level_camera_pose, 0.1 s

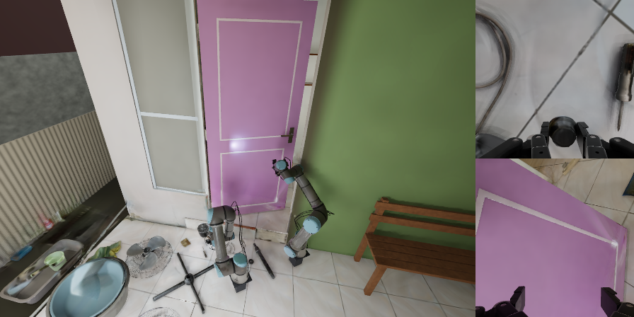R 355 1013 1600, 2 62 78, 26 75 -60, 88. L -230 1869 1477, -10 97 22, -91 0 -41, 35. Camera 1932, 1 50 87, 100 -2 0
R589753650502562578526575440088 L443967619490597522409500459035

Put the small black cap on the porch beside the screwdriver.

L443980619490597522409500459000
